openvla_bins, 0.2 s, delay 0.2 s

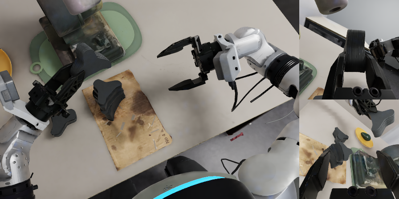R 38 -57 528, -94 35 5, -34 -87 -37, 69. L -140 -55 492, 68 -73 3, 62 55 -56, 28. Camera 681, 0 -32 -95

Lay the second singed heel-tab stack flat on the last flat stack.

136 123 128 129 131 135 218 127 125 131 119 140 123 2
